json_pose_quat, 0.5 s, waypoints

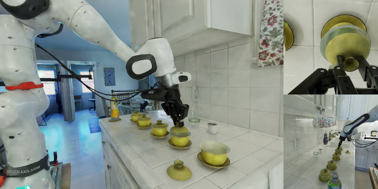R 542 -197 104, 29 1 -96, -5 100 -1, 28. Camera 149 -623 280, 47 88 -9, 88 -47 -5
{"arm": {"position": [0.542, -0.197, 0.104], "rotation": [0.148, -0.023, 0.989, 0.000], "gripper": 0.028}}

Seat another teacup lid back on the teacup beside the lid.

{"arm": {"position": [0.545, -0.199, 0.102], "rotation": [0.147, -0.017, 0.989, 0.001], "gripper": 0.000}}
